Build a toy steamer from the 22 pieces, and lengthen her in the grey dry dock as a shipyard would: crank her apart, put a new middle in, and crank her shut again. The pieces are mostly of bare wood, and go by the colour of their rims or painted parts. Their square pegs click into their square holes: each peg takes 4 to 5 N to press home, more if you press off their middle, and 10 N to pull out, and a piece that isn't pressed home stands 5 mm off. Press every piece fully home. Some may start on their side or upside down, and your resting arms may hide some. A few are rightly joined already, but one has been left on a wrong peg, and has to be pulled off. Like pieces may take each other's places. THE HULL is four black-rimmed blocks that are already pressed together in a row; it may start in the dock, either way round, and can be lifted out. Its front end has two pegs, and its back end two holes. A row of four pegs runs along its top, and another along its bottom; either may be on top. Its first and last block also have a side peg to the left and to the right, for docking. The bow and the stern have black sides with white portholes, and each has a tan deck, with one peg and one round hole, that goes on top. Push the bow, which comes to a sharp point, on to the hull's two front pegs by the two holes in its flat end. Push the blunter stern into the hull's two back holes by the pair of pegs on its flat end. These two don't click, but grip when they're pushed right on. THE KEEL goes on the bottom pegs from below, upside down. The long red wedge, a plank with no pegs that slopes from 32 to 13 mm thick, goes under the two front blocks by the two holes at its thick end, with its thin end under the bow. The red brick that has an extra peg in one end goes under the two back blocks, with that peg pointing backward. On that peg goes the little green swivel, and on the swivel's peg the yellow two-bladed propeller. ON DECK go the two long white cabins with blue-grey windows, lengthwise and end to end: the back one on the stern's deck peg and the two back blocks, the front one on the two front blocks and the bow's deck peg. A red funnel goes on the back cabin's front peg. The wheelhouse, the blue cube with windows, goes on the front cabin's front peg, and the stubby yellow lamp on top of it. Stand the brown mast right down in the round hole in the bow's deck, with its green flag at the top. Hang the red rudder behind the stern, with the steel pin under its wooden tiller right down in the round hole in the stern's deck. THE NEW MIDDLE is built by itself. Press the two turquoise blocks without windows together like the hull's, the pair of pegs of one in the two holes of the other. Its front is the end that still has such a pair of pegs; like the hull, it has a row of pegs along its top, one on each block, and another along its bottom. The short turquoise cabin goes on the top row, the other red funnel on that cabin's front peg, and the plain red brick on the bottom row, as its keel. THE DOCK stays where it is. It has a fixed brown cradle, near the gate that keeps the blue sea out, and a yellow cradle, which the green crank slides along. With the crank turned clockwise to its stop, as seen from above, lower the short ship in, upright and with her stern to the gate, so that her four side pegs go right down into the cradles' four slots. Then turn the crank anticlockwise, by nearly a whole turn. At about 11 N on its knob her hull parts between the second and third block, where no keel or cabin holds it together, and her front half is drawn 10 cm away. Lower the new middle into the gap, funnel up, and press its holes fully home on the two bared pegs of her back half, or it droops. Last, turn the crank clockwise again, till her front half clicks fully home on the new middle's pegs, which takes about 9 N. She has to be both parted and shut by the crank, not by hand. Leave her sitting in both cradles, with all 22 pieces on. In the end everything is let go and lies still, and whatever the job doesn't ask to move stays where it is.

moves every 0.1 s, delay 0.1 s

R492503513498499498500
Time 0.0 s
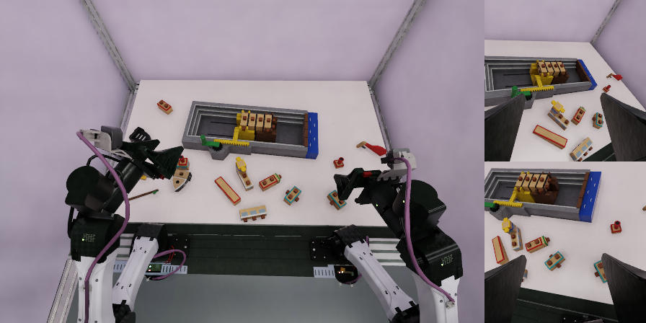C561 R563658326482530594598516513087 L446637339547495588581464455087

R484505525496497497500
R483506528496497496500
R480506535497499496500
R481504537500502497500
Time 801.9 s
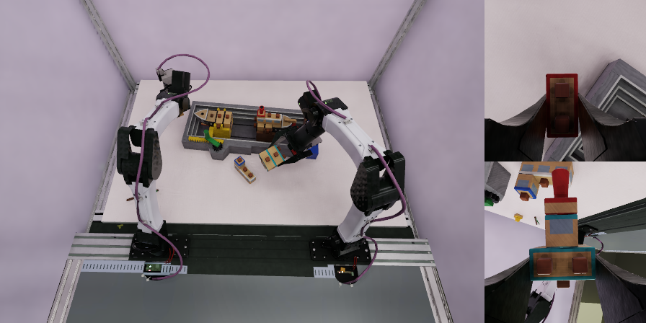C561 R520699360449585490551522417063 L425707427463562569590504544031

R500500496 L524468489507512500490
R500500496 L522471488506511500490
R500500496 L522469490507510500490
R500500496 L521469492507509500490
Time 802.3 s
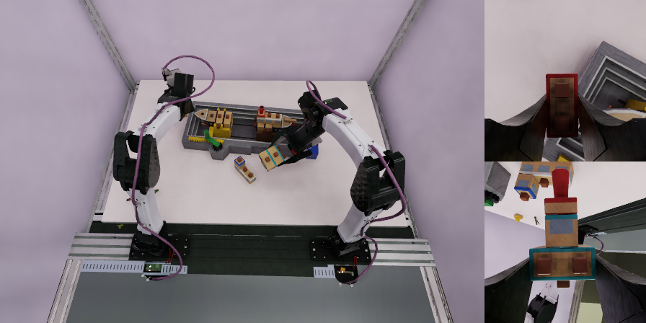C561 R520699360449585490551521417063 L430705424468561573593505536031

R500500497 L518471493507508500490
R500500497 L515473494506507499490
L514475494506507499490
L514475494506506499490
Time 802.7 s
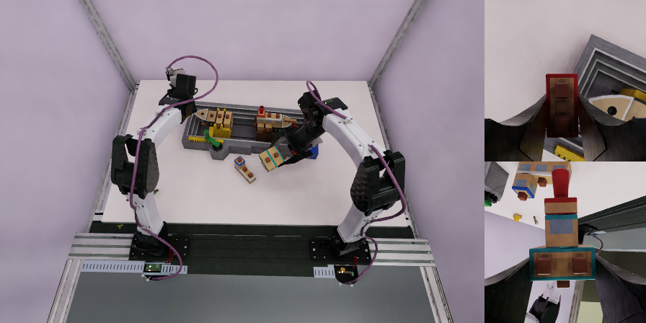C561 R520699359449585489551520417063 L433702422472560575595505532031

L515475494506506499490
L514475495506506499490
L511476497506505499490
L508478498506503499490
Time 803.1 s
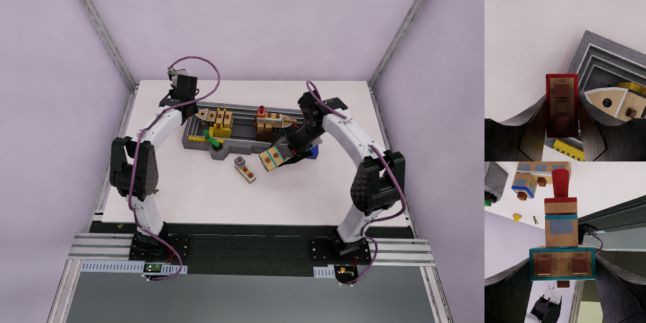C561 R520699359449585489551520417063 L435701421474560576596505529031

L507479499506503498490
L507479499506503498490
L507479499506503498490
L507478499506502498490
L507478499506502499490
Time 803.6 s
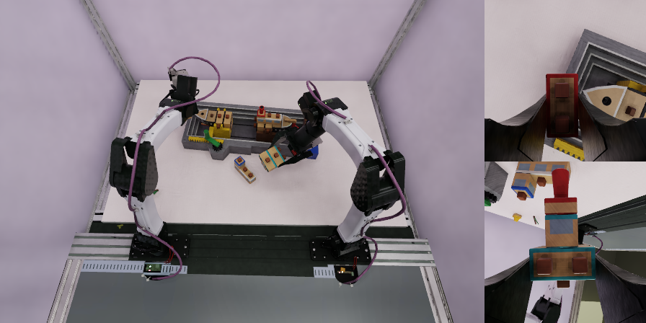C561 R520698359449585489551520416063 L435702421475560576596505528031

L507478499506502499490
L506478499506502499490
L506478499506502499490
L506478499506502499490
L506478499506502499490
L506478499506502498490
L506479500506502498490
L505485501504501499490
L503494501
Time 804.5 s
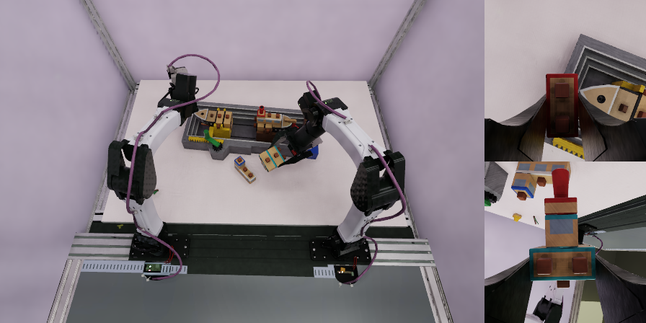C561 R520698359449585489551520416063 L436696420476556579596503527031

L503498501
L503498501
L503498501
L502498501
L502498501
L502499501
L502498501
L502498501
L501498501
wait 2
L501498501
L512492492501506500490
L523487483502511501490
L532481475502515502490
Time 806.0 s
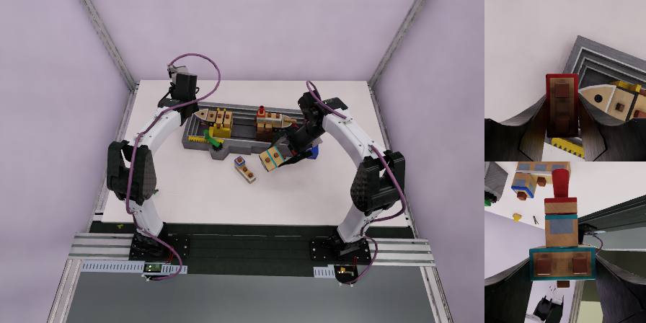C561 R520698359449585489551520416063 L438696419478557580597503524031

L528482478503513501490
L527481479503514501490
L526488477502514502490
L531491473500516503490
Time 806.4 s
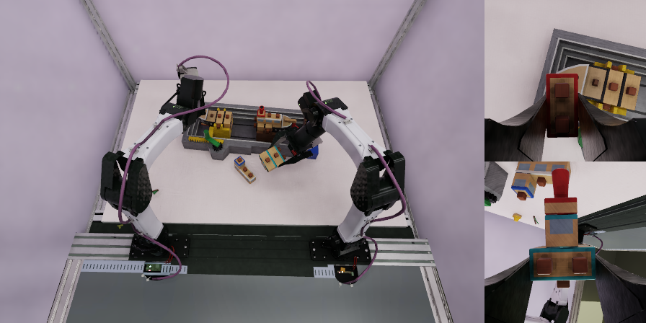C561 R520698359449585489551520416063 L448689412489553584599504510031

L526492479501513502490
L528490478501514501490
L526492476500514502490
L531493472500516503490
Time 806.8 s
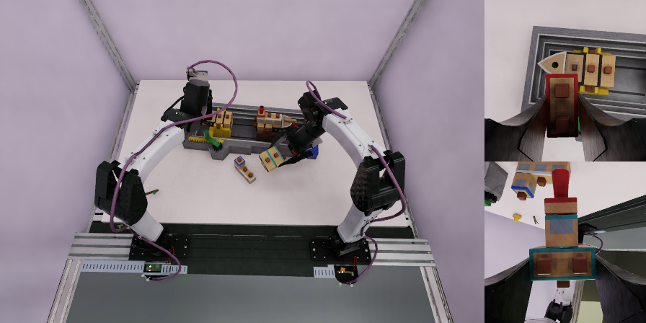C561 R520698359449585489551520416063 L457685405500551586600505497031

L525495477500513502490
L526496475500514503490
L525498474499514503490
L530498470499516504490
